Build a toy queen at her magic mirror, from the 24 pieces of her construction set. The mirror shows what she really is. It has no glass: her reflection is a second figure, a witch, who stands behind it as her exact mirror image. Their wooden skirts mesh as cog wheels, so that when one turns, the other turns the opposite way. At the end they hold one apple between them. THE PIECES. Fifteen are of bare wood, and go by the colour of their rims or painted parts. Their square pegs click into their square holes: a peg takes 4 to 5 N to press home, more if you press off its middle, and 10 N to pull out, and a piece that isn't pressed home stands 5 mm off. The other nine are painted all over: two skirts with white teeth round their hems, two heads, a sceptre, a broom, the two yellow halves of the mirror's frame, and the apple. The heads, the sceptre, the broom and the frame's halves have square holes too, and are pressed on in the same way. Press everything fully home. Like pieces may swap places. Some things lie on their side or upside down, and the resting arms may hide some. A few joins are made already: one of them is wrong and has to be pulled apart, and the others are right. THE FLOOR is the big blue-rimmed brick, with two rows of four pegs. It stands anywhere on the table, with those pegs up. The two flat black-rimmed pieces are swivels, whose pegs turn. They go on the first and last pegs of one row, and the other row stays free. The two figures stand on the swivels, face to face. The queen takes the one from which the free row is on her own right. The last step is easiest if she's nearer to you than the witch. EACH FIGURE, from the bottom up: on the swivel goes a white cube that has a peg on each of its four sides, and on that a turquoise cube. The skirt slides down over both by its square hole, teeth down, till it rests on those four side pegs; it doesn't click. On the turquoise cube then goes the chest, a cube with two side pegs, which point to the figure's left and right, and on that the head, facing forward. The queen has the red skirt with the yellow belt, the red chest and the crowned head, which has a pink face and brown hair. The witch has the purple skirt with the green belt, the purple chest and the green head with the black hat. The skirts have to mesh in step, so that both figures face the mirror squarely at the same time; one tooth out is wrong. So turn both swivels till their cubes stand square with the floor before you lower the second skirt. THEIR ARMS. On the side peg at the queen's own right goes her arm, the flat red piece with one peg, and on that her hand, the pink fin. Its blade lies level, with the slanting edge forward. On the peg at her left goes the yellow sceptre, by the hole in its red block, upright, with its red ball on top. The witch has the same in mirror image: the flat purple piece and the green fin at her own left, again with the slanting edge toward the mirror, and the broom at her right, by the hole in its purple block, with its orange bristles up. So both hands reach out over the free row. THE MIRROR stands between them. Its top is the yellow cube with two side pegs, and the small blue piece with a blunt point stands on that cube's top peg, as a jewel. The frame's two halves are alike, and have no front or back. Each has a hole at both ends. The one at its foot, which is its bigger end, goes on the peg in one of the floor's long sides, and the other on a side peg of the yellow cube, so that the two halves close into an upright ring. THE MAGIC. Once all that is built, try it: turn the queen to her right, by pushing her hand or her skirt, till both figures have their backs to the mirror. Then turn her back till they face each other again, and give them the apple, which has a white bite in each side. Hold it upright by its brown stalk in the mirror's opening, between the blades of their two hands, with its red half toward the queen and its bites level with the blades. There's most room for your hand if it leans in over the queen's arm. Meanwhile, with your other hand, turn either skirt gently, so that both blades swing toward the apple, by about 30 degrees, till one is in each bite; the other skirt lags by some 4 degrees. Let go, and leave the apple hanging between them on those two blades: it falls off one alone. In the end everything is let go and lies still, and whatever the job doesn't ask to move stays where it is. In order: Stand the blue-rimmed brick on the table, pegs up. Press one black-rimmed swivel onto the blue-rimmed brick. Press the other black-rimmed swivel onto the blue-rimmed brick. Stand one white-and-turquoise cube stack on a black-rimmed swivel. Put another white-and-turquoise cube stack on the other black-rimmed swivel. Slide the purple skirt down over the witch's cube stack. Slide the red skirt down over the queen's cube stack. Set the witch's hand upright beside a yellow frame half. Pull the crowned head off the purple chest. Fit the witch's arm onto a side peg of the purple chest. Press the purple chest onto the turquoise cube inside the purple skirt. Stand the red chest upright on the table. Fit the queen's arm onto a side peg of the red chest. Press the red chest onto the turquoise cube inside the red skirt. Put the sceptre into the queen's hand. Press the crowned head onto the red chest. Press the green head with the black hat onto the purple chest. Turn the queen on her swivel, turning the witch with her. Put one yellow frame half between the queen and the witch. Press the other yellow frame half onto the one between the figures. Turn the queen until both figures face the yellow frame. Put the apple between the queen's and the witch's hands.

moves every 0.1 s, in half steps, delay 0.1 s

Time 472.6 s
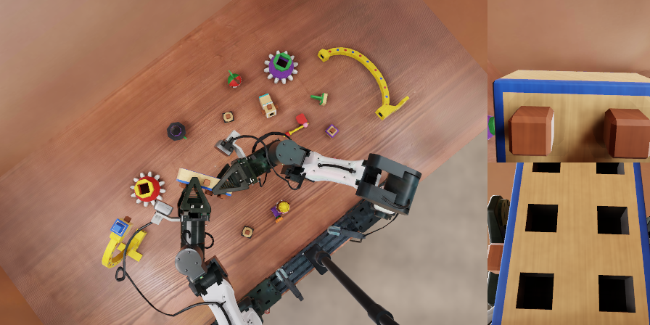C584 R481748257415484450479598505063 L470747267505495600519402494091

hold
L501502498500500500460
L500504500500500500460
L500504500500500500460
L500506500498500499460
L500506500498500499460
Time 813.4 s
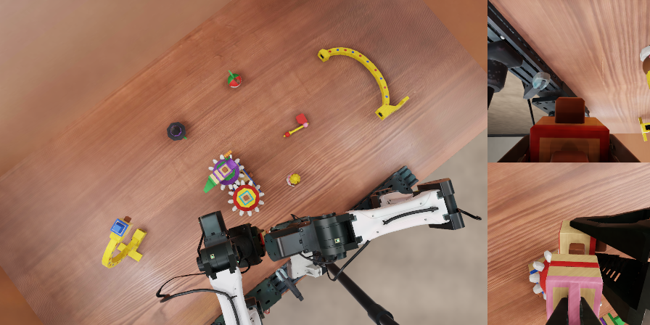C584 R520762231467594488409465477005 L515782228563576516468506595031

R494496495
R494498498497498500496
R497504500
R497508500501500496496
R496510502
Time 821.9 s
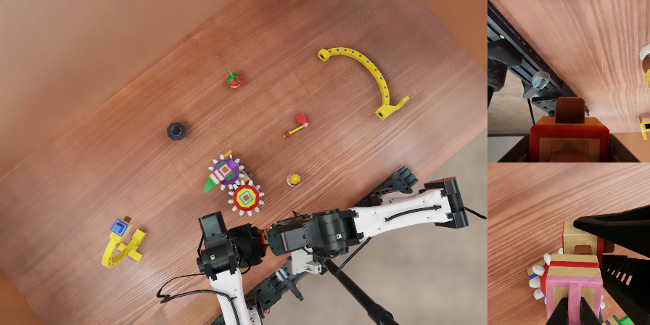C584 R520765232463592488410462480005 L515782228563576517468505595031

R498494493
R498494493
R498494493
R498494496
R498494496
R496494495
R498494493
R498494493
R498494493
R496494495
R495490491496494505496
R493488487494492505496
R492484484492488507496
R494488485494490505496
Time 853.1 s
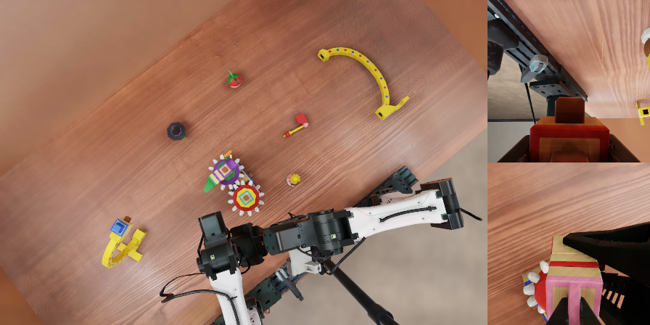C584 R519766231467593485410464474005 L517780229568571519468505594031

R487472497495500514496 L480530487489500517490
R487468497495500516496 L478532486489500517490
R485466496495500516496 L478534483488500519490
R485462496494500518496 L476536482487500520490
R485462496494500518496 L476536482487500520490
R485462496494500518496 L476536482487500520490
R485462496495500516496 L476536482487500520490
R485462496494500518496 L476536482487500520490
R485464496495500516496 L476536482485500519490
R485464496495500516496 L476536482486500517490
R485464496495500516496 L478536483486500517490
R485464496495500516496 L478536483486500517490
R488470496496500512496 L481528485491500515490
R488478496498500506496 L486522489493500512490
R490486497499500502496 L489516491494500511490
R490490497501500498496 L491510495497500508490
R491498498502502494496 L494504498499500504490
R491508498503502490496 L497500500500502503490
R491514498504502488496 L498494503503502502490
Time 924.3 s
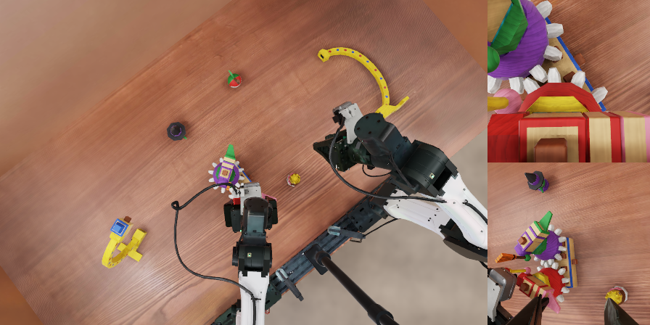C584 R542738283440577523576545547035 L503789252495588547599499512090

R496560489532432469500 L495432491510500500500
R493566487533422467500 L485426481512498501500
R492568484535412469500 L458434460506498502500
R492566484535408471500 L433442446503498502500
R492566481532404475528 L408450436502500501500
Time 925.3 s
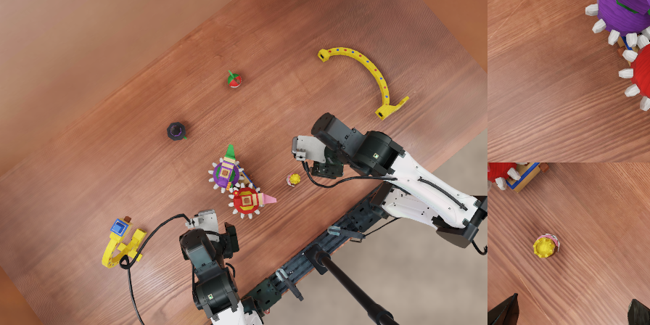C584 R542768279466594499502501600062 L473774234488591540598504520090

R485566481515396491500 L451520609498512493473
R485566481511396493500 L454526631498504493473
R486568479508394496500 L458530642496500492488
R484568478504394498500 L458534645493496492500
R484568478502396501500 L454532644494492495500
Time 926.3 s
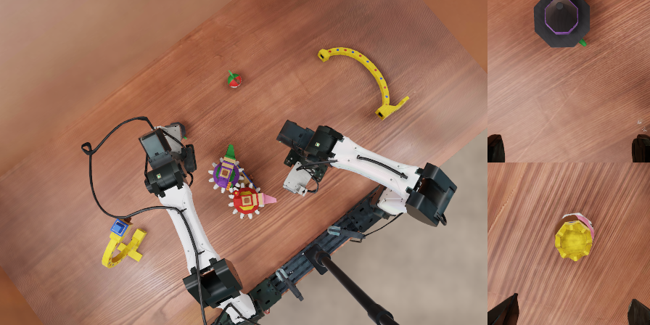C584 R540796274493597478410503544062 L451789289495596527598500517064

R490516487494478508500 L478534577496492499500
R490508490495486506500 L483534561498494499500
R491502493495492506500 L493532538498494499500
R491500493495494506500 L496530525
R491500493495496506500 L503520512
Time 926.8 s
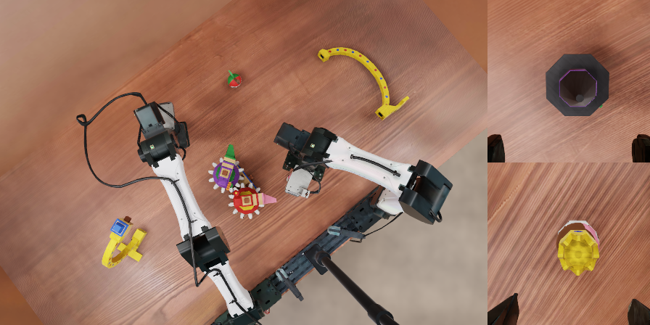C584 R540798273493597477407502537062 L447795300494597525598501519064

R491500493495496506500 L504514508
R491500493495496506500 L507518501498496496500
R491500493495496506500 L508526496495496496500
R491498493495496506500 L509526495494496495500
R491498493495496506500 L509526495494496495500
R492498494496498505500 L511526496495496496500
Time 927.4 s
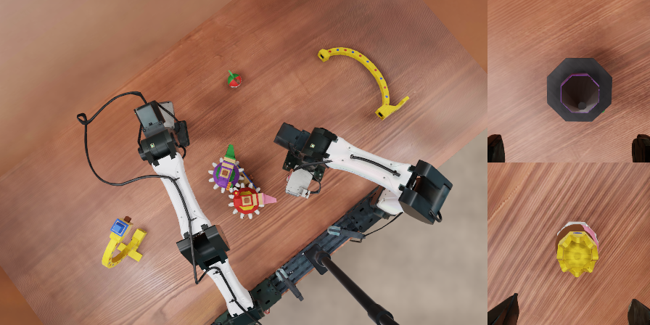C584 R540798273493597477407502536062 L447796300494597525598502519064

R494498495 L510526497495496496500
R492498497 L511526496494498495500
R492498497 L510522497496498495500
R492498497 L510522497496498495500
R492498497 L508522499496498495500
R494498495 L508522499496498495500
R495500496 L508522499496498495500
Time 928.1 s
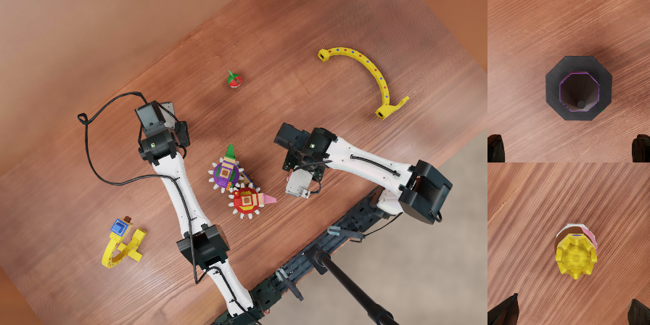C584 R539798273492597476407501536062 L447796300494597524598502519064

R497500498 L508522499496498495500
L507522498496496495500
L507520498
L507516498
L507514498
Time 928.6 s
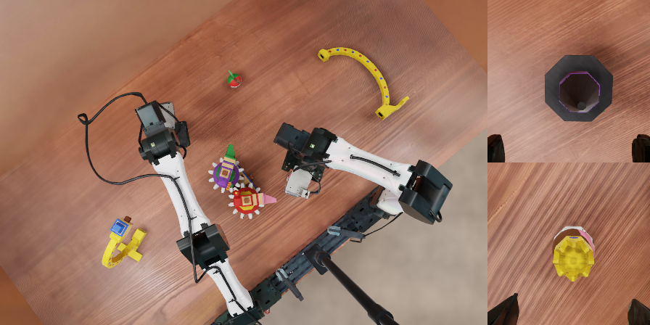C584 R539798273491597476407501536062 L447797299494597523598501520064

L507514498
L507514498
L507514498
L506512499
L503508500
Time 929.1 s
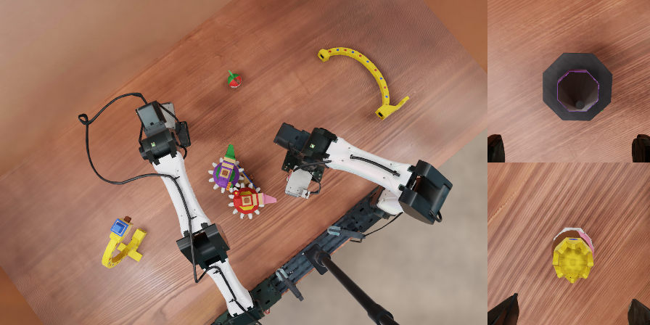C584 R539798272491597475407500536062 L448798299494597522598501521064

L503506500
hold
hold
hold
hold
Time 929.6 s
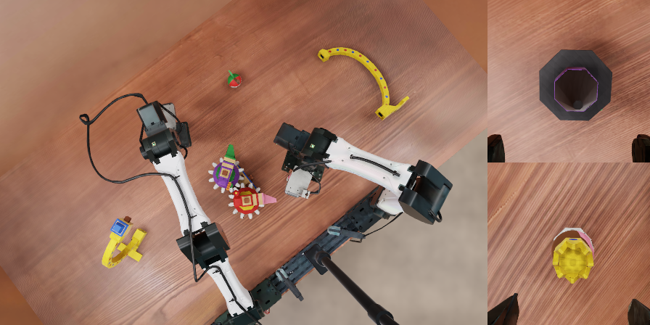C584 R539798272491597475407500535062 L448799299495597522598500521064

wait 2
L499496502
R498516496 L499502514503502500500
R497532490 L498506526504502501500
R499550482 L499526534
R500560477 L501540531
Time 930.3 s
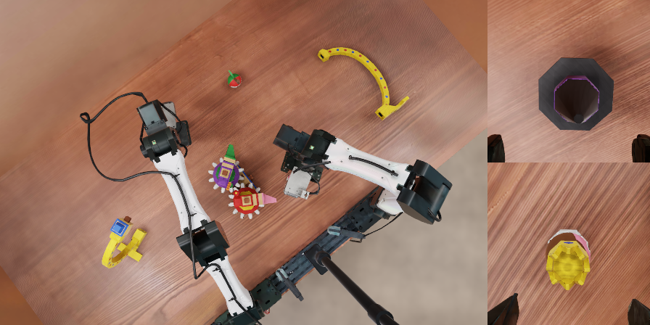C584 R538803272489597476406498534062 L448803301495597522598500521064

R500556480496502495500 L502552520498502499500
R502546484496504495500 L505560504494500495500
R500526490498504496500 L503542500494500495500
R501510493 L501522498
R500502497 L500502503
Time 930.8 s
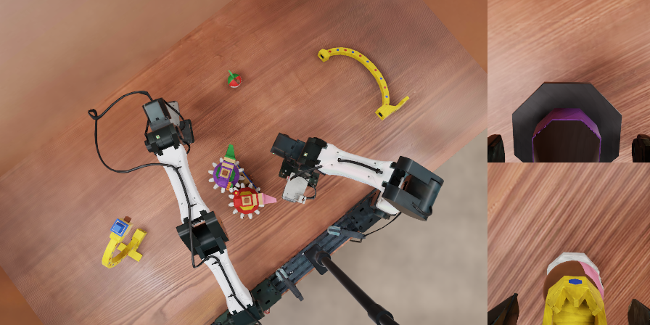C584 R538811269491596475406500533062 L449813303496598519598500520064

L498490506503500500500
L497490508
L497490508
L497488508
L497490508
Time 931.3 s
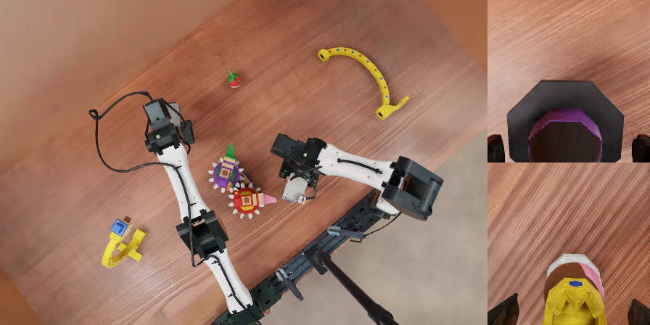C584 R538811269491596475406500534062 L449813302497598518598500520064

L497488508
L497490508
L497488508
L497488508
L497490508
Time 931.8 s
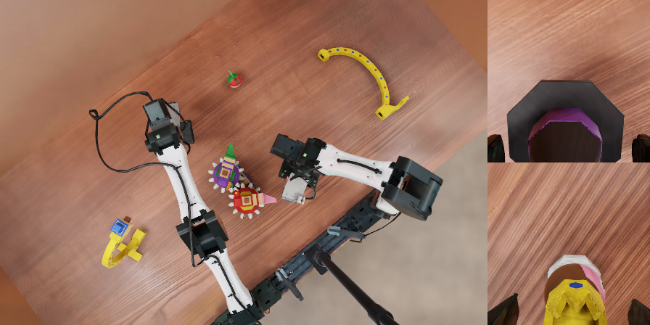C584 R538811269491596475406501535062 L449813302497598518598500520064

L497488508
L497490508
L497490508
L497490508
L497490508
L497488508
L497490508
L497490508
L497490508
L497488508
L497488508
L497488508
L497490508
L497490508
L497488508
L497488508
L495482514506500502500
L492474517508500503500
L491470518509500505500
L492470517510500503500
L493478512506500502500
L494478511506500502500
L496488505503500500500
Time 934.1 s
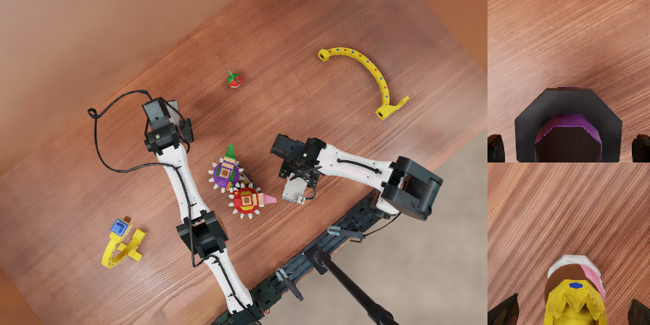C584 R538811269491596475406501535062 L448811304496598521598500520064

L501502496498500499500
hold
hold
hold
hold
R500500500500500500460 L500500497500500500460
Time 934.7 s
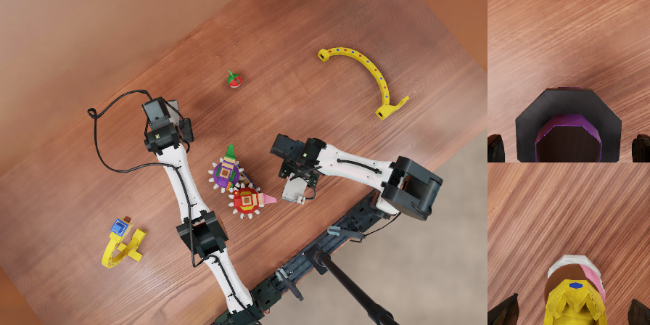C584 R538811269491596475406501535062 L448811304496598520598500520064

R500500500500500500460 L500500497500500500460
R500500500500500500460 L500498500500500500460
R500500500500500500472 L501498498498500499471
R500500500500500500473 L498496499500500500472
R500500500500500500473 L500496500500500500472
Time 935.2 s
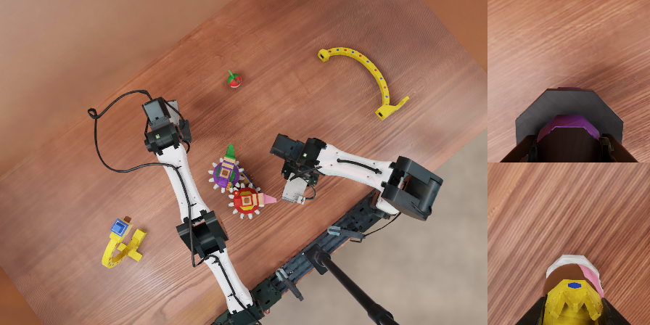C584 R538811269491596475406501535029 L448811304496598520598500520030

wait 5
L499496502
L499496502
L498496503
L498496503
L498496503
L496496505
L496498505
L496496505
L496496505
L496496505
L496498505
L496498505
L496496505
L496496505
L496496505
L496496505
L496496505
L496496505
L496496505
L496498505
L498464503506500502490
L499430504512500504490
L508408496512496504490
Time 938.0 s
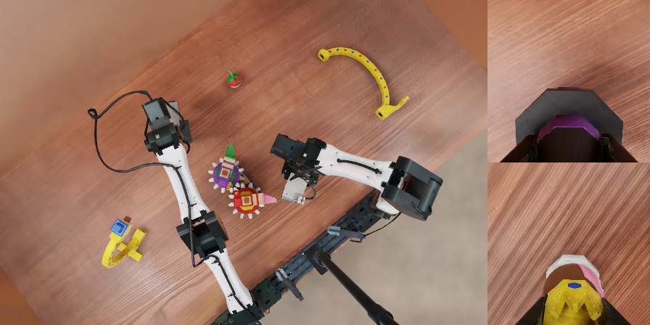C584 R538811269491596475406501535029 L449811303496598519598500520030

L519384489514494505490
L540360475515490504490
L555348462513488503490
L570348446509482502490
L576354438507478501490
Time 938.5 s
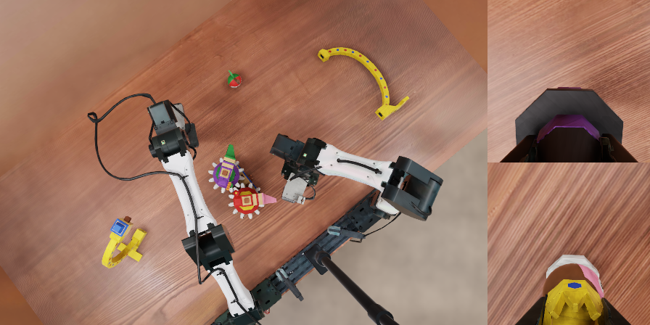C584 R538811269491596475406501535029 L458792296497598520597498525030

L582366430504474498490
L583376425504472498490
L584386421503470500490
L585392419504468501490
L573414425505468504490
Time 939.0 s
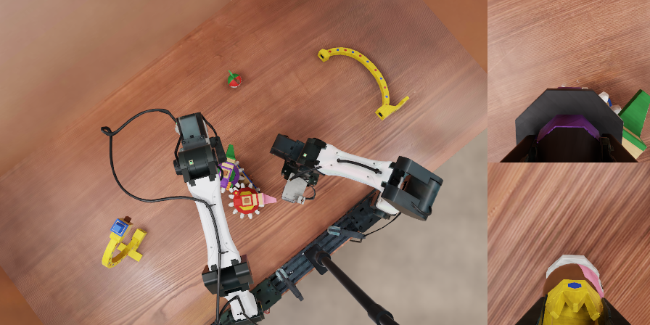C584 R538811269491596475406501535029 L479771280499599515593495537030

L559434434505470504490
L531468448502472507490
L511492460501474508490
L495506474501480508490
L488508486505484509490
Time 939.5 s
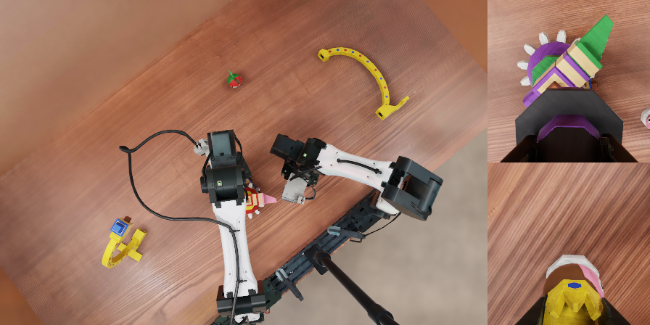C584 R538811269491596475406501535029 L489767271497599512587497550030

L487496490507490508490
L489484491507494508490
L490484497507496508490
L490494500504498508490
L490492500504498508490
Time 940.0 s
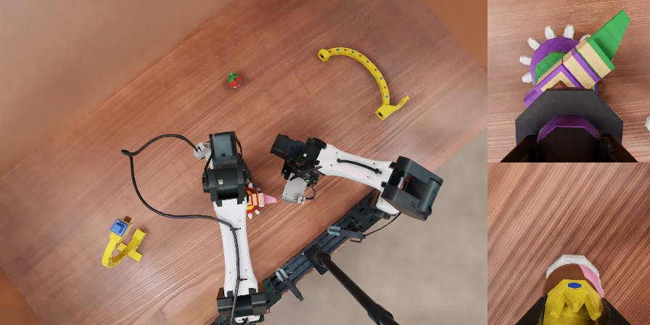C584 R538811269491596475406501535029 L488770270496599511585498553030

L490492500504500508490
L492492501505500506490
L492492501504500505490
L493492499504500505490
L492492501505500506490
L492492501504500505490
L493492499504500505490
L493492499504500505490
L493492499504500505490
L492492501504500505490
L493492499504500505490
L493492499504500505490
L493492499504500505490
L492492501505500506490
L492492501504500505490
L493492499504500505490
L493492499504500505490
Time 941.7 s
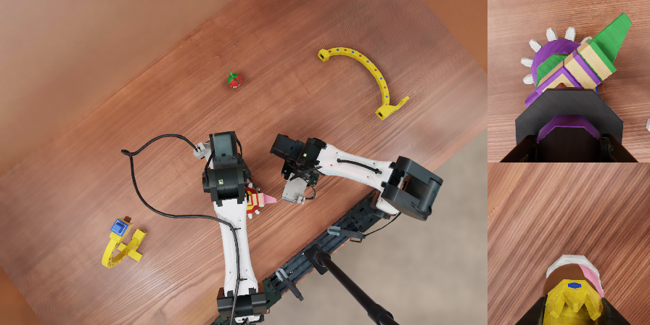C584 R538811269491596475406501535029 L488770270495599511585498553030

L493492499504500505490
L493492499504500505490
L494492498504500505490
L494492498504500505490
L494492498
L496490499
L496490499
L493494502502506507490
L488496506503514510490
L485498509501518511490
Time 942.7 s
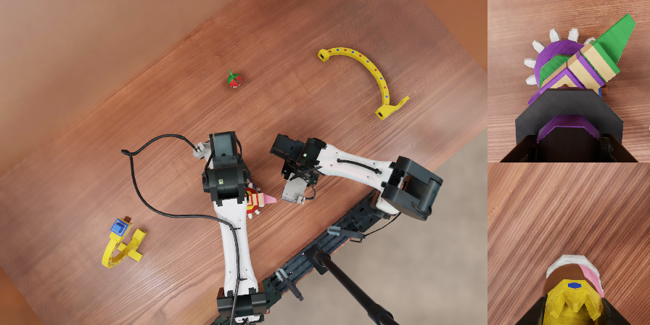C584 R538811269491596475406501535029 L487770270493599511585500552030

L489502507501514508490
L491504505499510507490
L492508504499506504490
L493512502496504505490
L495516504495504504490
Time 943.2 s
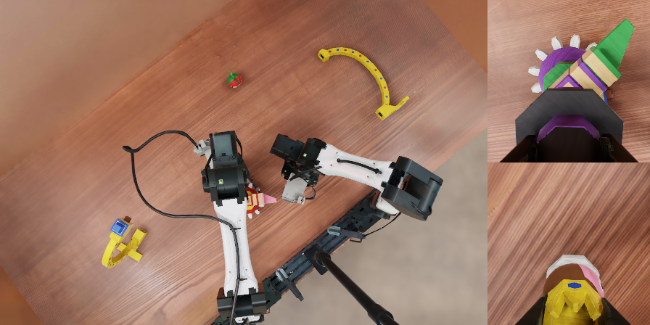C584 R538811269491596475406501535029 L486770271492599512588502547030

L494520505493502502490
L494524505493502502490
L494522505493502502490
L495518504496502502490
L495518504496502502490
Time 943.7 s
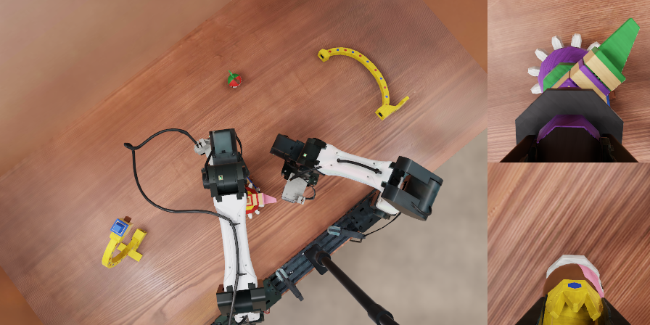C584 R538811269491596475406501535029 L486773271492599509588503547030

L495520504493502502490
L495524504493502502490
L495526504493502502490
L496526505492502501490
L496530505492502501490
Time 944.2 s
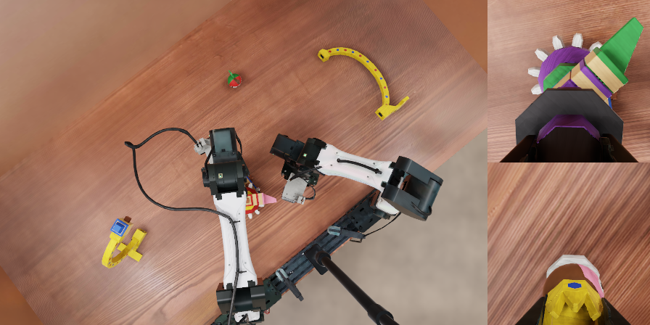C584 R538811269491596475406501535029 L486774271492599508588503547030

L500500500500500500490
L500500500
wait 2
L500506497
L502510494504502501490
L502516491507502501490
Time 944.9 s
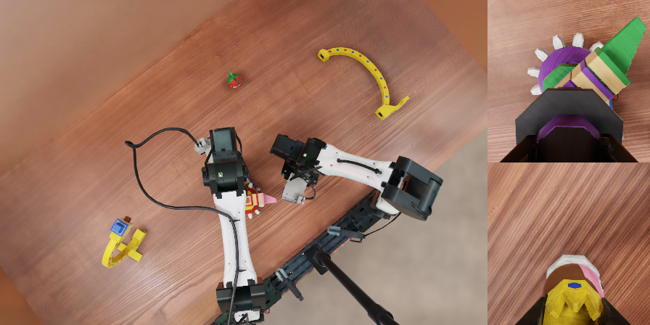C584 R538811269491596475406501535029 L486774271491599509588503547030

L503520490506502502490
L503524487504502501490
L501526488504502501490
L504530488497502500490
L504532485493502499490
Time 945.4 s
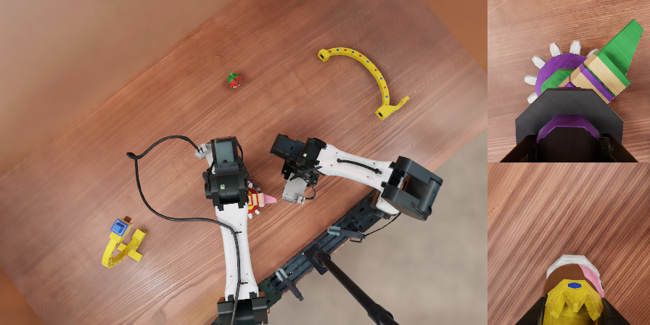C584 R538811269491596475406501535029 L486776270490598517588500547030

L504536488490502500490
L505540486486502499490
L504546485483502499490
L504548485481502498490
L505552484481502495490
L505558481479502494490
L505560481479502494490
L506564476479502494490
L505568474479502494490
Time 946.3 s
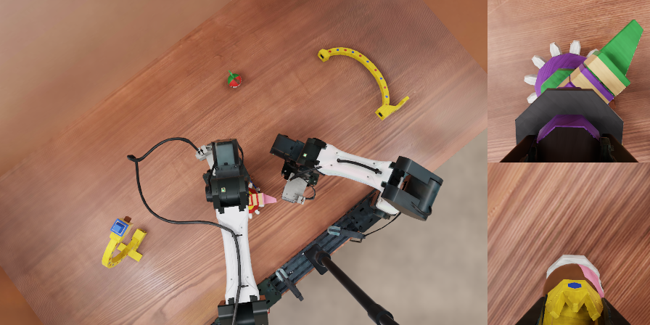C584 R538811269491596475406501535029 L486776270490598518588500547030

L506572472476502494490
L508576471472504496490
L500500500500500500490
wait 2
L501504498
L501504498498500499514
L501504498498500499513
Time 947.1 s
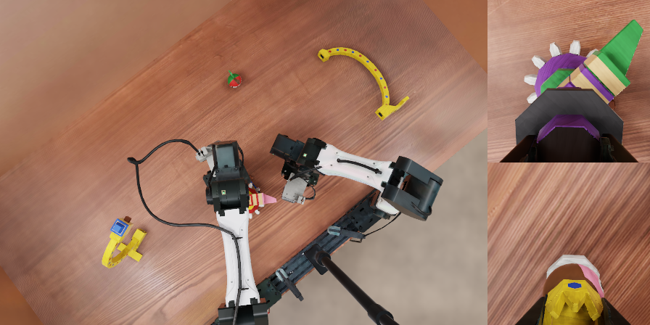C584 R538811269491596475406501535029 L486775270490598520588500547030

L501504498498500499511
L501504498
L501504498
L501504498
L502478504504500501500
L501452508510500500500
R484472508502500507490 L503426502512500501500
R469444514507500513490 L506402502517500501500
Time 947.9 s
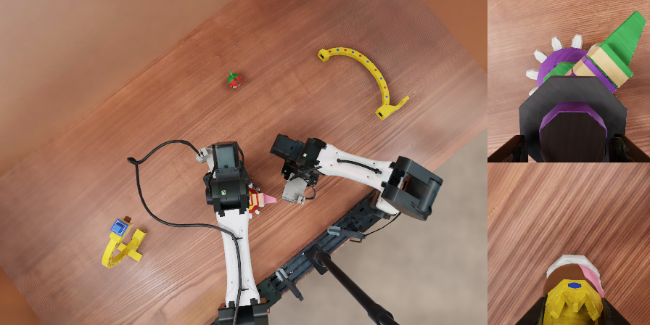C584 R538811269491596475406501535029 L487773269490598518588500547041

R465414513507510513490 L498406483519498502500
R464390507507518513490 L486412466520494500500
R464366497508536509490 L462426445527488501500
R462350493508550506490 L440442431534484501500
R457338487507568508490 L415474411541478506500
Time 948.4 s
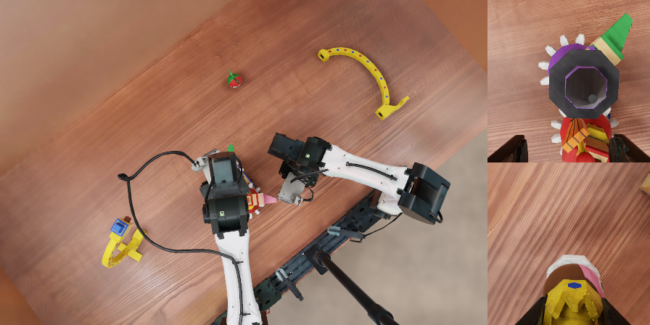C584 R534793267490597478410501544029 L482761261488595529585495552041

R454334484505580509490 L406496402544478512500
R440360476502586504490 L404516395542480518500
R424386471499590502490 L405524394540480524500
R401418461493592502490 L406530396535482533500
R390442452490594503490 L407534398532482537500
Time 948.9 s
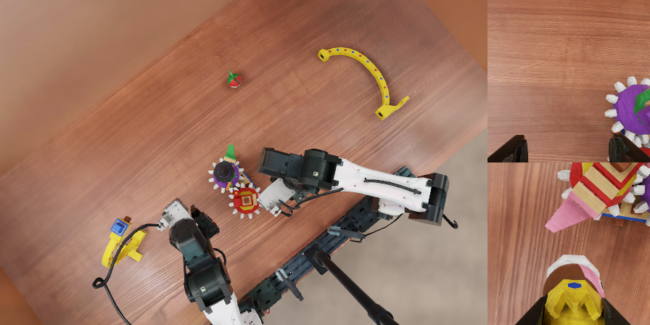C584 R520767260479597486438498578029 L459764240466577553573486567041

R397462453489590504490 L407534398524484544509
R408474459491584505490 L408534400519484548509
R442506477494570498490 L411532406512484553500
R466532491498556496490 L416532407507484553500
R488522506500538500490 L425538417499486547500
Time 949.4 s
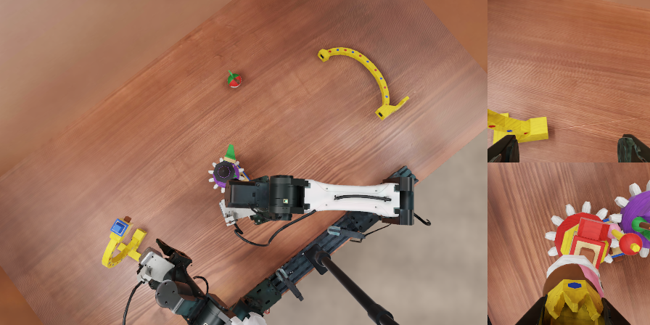C584 R504767249476597491475503597029 L436771218431548553559497580050

R504508511502526504490 L432544424492486539500
R509500512503516502490 L446538445489490530500
R508488509504512505490 L458534460490492523500
R502486507504508505490 L469518481492498517500
R498492506503506502490 L476512492494500508500
